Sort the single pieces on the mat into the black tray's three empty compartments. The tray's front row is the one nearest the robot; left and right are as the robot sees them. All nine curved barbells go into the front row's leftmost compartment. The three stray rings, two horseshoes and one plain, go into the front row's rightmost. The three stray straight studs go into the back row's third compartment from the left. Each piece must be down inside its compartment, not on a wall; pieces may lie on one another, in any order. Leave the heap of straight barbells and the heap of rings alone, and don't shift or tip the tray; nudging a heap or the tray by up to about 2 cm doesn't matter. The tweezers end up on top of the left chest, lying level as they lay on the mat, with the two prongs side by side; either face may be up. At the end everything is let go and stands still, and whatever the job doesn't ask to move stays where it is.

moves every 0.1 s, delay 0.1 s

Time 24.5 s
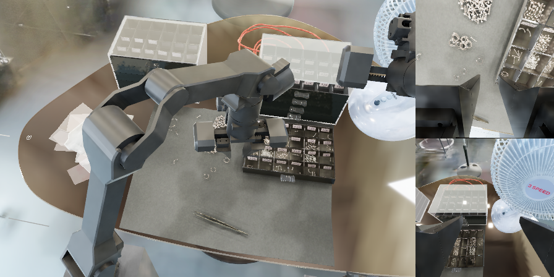C556 R576608361513564576599500483085 L515665351497600497600503508027

L434504503500447500500
L435507504500447500500
L449509503500459500500
L463509502500470500500
L483505500500486500500
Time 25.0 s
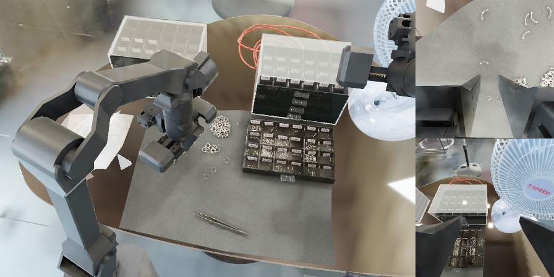C556 R576608361513564576599500483085 L483667354498600497557504582025

L494501500500495500500
hold
hold
hold
L501503501
L500506501
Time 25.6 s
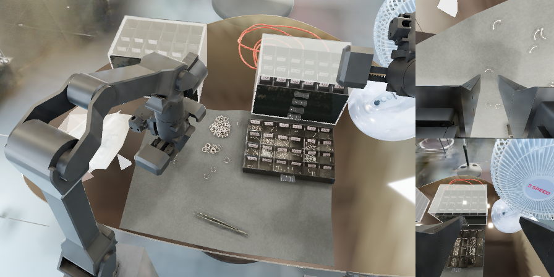C556 R576608361513564576599500483085 L481668354499600497550503587025

L499510501
L499513500
L500514500
L500513500
L500509500
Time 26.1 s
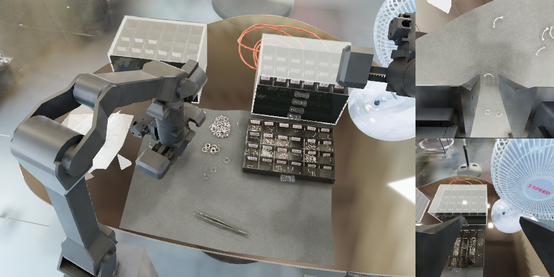C556 R576608361513564576599500483085 L481673354499600497550503587025

L500506500
L499503500500500500495
L499501499500500500495
L500501499499500500495
L499502498499499500495
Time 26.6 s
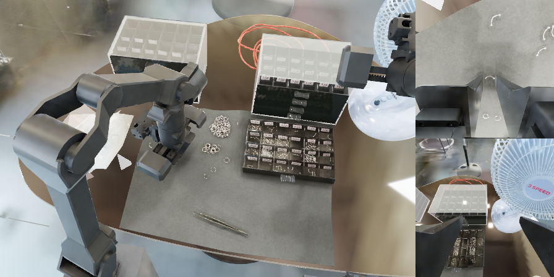C556 R576608361513564576599500483085 L481675355499600498550502587019

L499501499499499500495
L499501498499500501495
L500501499500500500495
L499501499500500500495
L499501499499500500495
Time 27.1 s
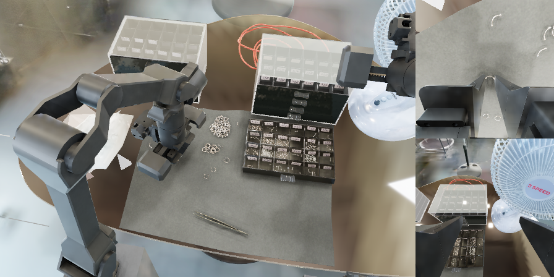C556 R576608361513564576599500483085 L481675355500600498550502587012

L500501499499500500495
L500501499500500500508
hold
hold
hold
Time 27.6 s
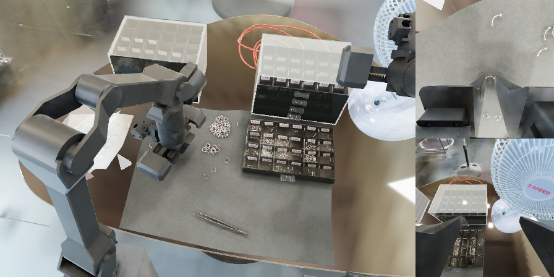C556 R576608361513564576599500483085 L481675355500600498549501587012

hold
L499487499
L500472499
L512470501500497500500
L524476501501494500500
L542487499501490500500
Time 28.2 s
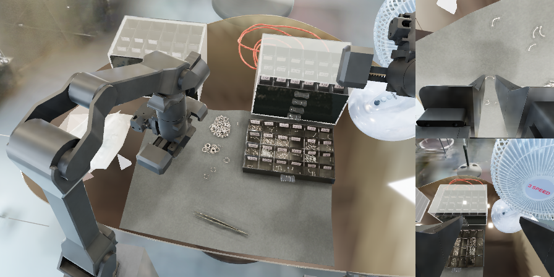C556 R576608361513564576599500483085 L483667354499600497548504588012

L555495498500488500500
L562499497500486500500
L562498498501486499500
L555498498501488499500
L548498499500489499500
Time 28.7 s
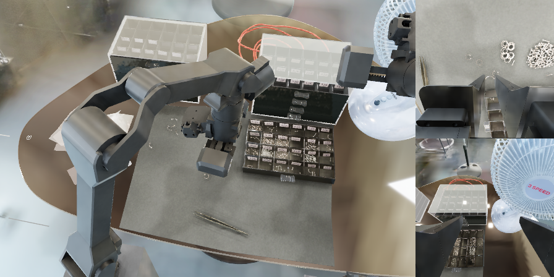C556 R576608361513564576599500483085 L510665352498600497528503596012

L535500499500492500500
L526501499501494500500
L514507500501497500500
L508511501
L503511502
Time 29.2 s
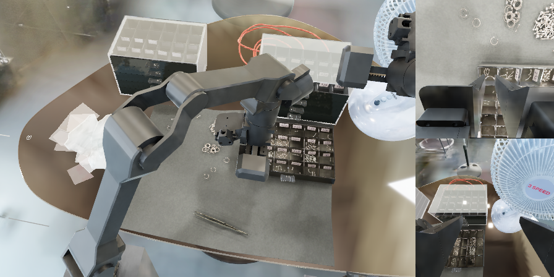C556 R576608361513564576599500483085 L523667351497600497517503598012

L502511500
L501505500
hold
L501498502
L501498502
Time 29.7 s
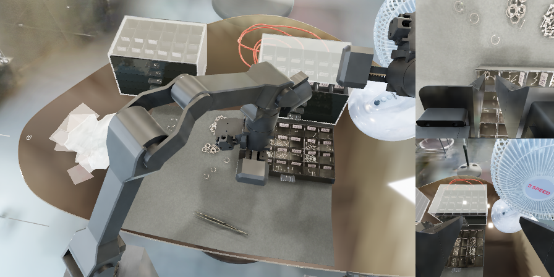C556 R576608361513564576599500483085 L523671351497600498517503598012

L502498501
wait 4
L500500500500499500514
L499500500500499500507
L499498500
L500497499
L500489499
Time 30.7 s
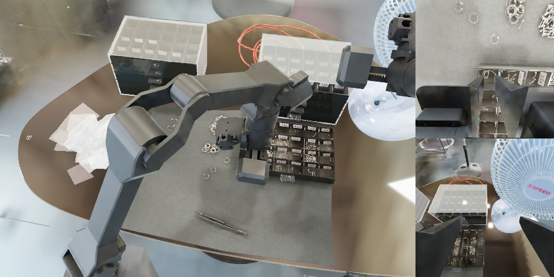C556 R576608361513564576599500483085 L524670351498600498517502599017

L500482500
L497485501
L494492502500499499500
L483499504499496500500
L475500505499494500500
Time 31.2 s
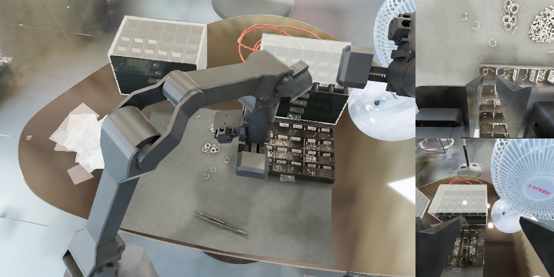C556 R576608361513564576599500483085 L522665352498600498516502599019

L462501508500491500507
L453500510500489500507
L442500513500486500500
L437500515500485500500
L433501516500484500500
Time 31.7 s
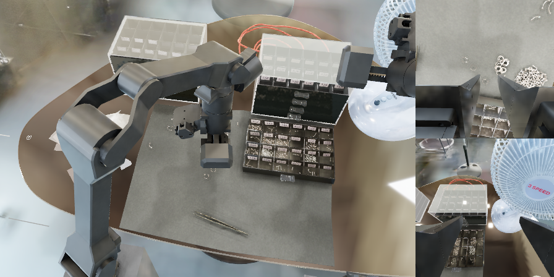C556 R576608361513564576599500483085 L499665357498600497497503600026

L432501515500484500500
L437504513500485500500
L442507512500487500500
L458509509500491500500
L471509506499494500500
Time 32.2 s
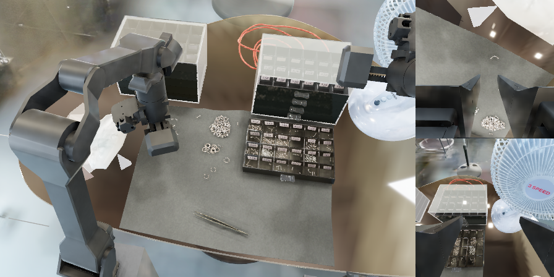C556 R576608361513564576599500483085 L469666365499600497472502596026

L488506503499497500500
L496503501
hold
hold
hold
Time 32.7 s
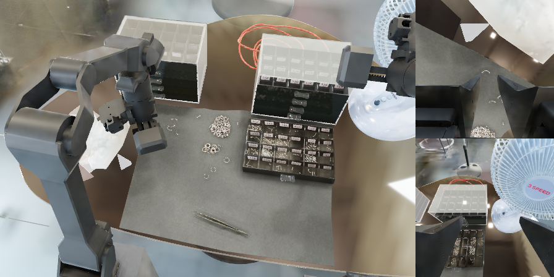C556 R576608361513564576599500483085 L464668366500600497468503595026

L501503499
L502506498500501500500
L503510498500502500500
L503513498
L501513499
L500513499
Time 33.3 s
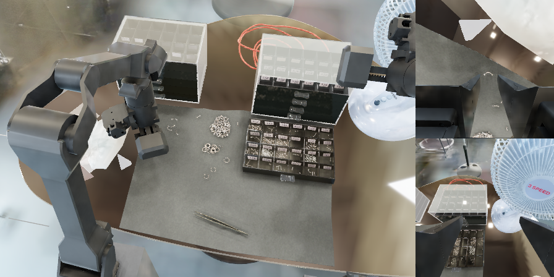C556 R576608361513564576599500483085 L465672365499600497470503595026

L500509500
L500505500
L500502500500501500495
L500502500500501500495
L500502499500500500495
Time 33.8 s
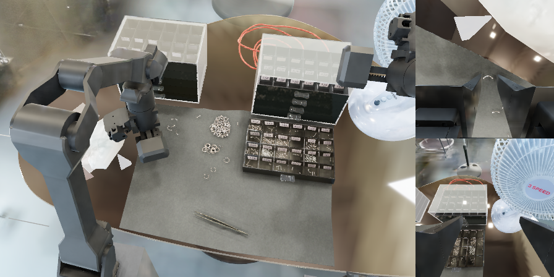C556 R576608361513564576599500483085 L465675366499600498470502595021

L501502498499500500495
L500501498499500500495
L500501498499500500495
L501502498499500500495
L501501498499500500495
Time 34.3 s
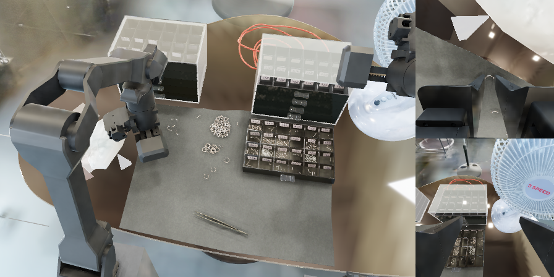C556 R576608361513564576599500483085 L464675366499600499470501596014

L500501498499500500495
L501501499499500500495
L501501499500500499508
hold
L500501498
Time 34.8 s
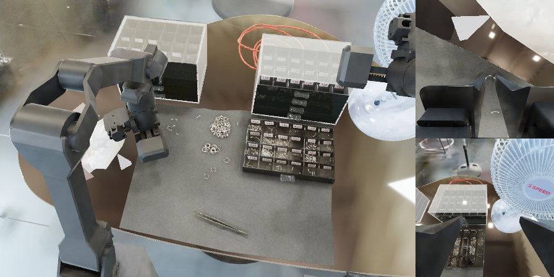C556 R576608361513564576599500483085 L464675366499600498470501595012

L500501498
hold
hold
L500487499
L500473499
L510470499500502500500
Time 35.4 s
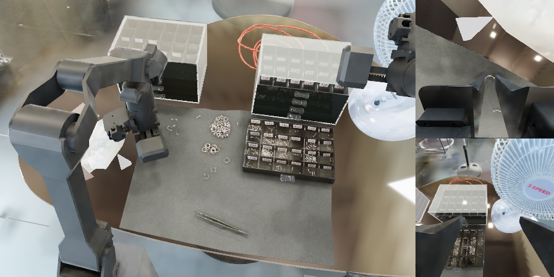C556 R576608361513564576599500483085 L465674365500600497470503595013

L518476497501505500500
L535487494501508500500
L548494491501511500500
L559498488501513500500
L563498487501514500500
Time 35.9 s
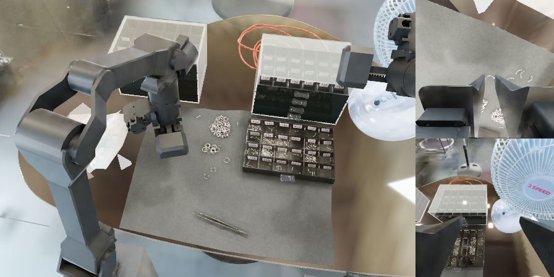C556 R576608361513564576599500483085 L480665361499600496483503599013

L564498487501514500500
L562498487501513500500
L555498489500512500500
L550498490501511500500
L541498492501509500500
